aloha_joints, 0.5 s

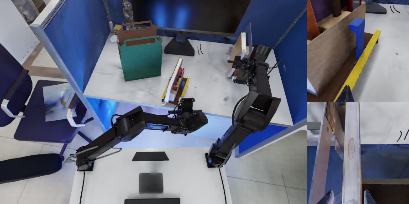R joints -27 96 79 -21 -9 174, 461 -485 188, 75 -18 -64, 24 97 1, 34. L joints -74 142 100 0 -71 -39, 296 -179 63, 97 1 -26, 1 -100 0, 0. Camera -164 0 858, 50 -2 -86, -3 -100 1
[-1.290, 2.472, 1.749, -0.004, -1.246, -0.677, 0.00, -0.466, 1.683, 1.379, -0.358, -0.158, 3.032, 0.38]

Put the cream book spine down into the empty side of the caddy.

[-1.288, 2.474, 1.744, -0.003, -1.302, -0.688, 0.00, -0.442, 1.794, 1.417, -0.274, -0.132, 3.049, 0.40]
